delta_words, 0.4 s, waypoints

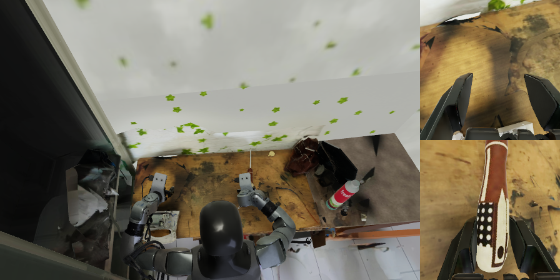R 173 1104 469, 27 77 58, 95 -30 -4, 30. L -200 1010 443, 19 68 71, 97 0 -25, 57. Camera 1145, -1 83 56, 100 1 0

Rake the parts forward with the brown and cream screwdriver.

R right 31 up 6 away 5 ccw 2 tipright 3 close 30 L right 0 close 1
